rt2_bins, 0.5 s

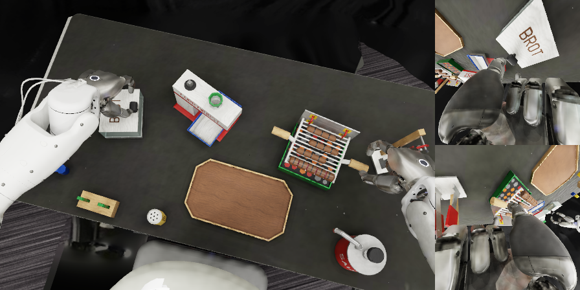R 539 -254 138, 4 34 -94, -99 11 0, 41, tips -45 -76 201, -41 -125 201, -17 -80 100, 3 -81 93, 21 -87 83. L 505 363 121, 6 -16 -99, 94 34 0, 45, tips -39 76 200, -37 131 200, -12 80 100, 8 81 93, 26 87 83. Camera 251 30 972, 25 9 -96, 33 -95 0

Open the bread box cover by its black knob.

0 128 128 128 128 128 128 136 128 128 128 128 128 128 128 128 128 128 128 128 128 128 128 128 121 109 128 128 128 126 128 128 128 128 128 128 128 128 128 128 128 128 128 128 128
